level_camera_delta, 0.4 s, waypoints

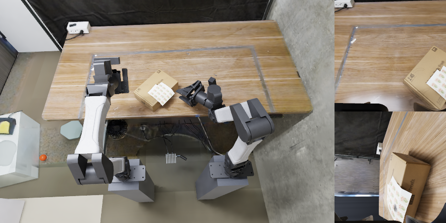R 42 838 538, -70 22 67, 29 96 -2, 55. L -242 728 506, -4 67 74, 100 2 4, 74. Camera 952, -2 88 47, 100 2 0

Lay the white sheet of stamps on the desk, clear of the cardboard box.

R486528492487498512499 L500500500
